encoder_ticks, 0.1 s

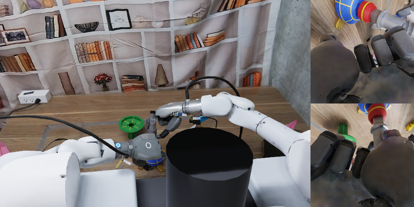R joints -24 -40 -42 -86 -18 31 34, 502 4 140, -27 43 -86, -79 -61 -5, 22, tips -30 -157 225, -30 -190 228, -7 -148 128, 12 -151 122, 32 -151 116. L joints 32 62 56 -118 79 -19 6, 420 -1 85, 42 -21 -88, 33 -87 36, 54, tips -47 138 233, -47 201 233, -12 147 136, 10 150 133, 29 151 125. Camera -204 71 813, 80 -8 -59, -10 -99 0
1771,1592,1573,1072,1842,2405,2432,22,-30,-157,225,-30,-190,228,-7,-148,128,12,-151,122,32,-151,116,2409,2751,2681,705,2948,1835,2119,54,-47,138,233,-47,201,233,-12,147,136,10,150,133,29,151,125

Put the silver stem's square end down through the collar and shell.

1771,1597,1568,1088,1834,2414,2422,0,-30,-157,225,-29,-190,228,-7,-148,128,12,-151,122,32,-151,116,2409,2751,2681,705,2948,1835,2119,56,-47,138,233,-47,200,233,-12,147,136,10,149,133,29,151,125
